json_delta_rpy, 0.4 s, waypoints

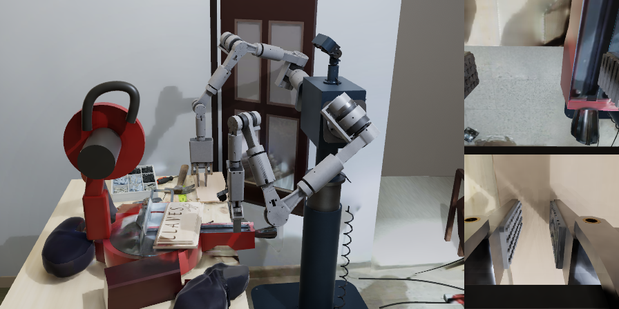R 447 -144 35, 0 -5 -100, -100 4 0, 21. L 371 431 137, -1 0 -100, 0 -100 0, 81. Camera 520 1711 838, -10 -93 -34, -99 11 0

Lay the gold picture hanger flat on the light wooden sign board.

{"right": {"position": {"x": 2.0, "y": 6.2, "z": 19.8}, "rotation": {"roll": 0.3, "pitch": 0.0, "yaw": 18.8}, "grip": 0.32}, "left": {"rotation": {"roll": 0.0, "pitch": 0.1, "yaw": -0.1}}}
